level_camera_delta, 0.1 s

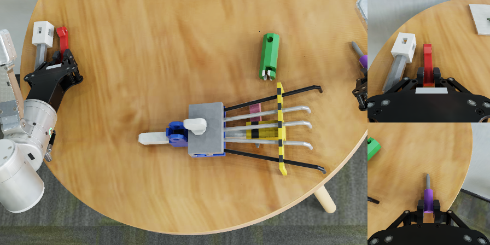R 51 699 277, -25 73 63, 93 0 37, 12. L -420 703 364, -6 51 86, 100 -1 7, 11. Camera 715, -28 91 31, 96 29 0

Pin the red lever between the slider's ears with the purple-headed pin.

R500500500500500500488 L499497501500499500489
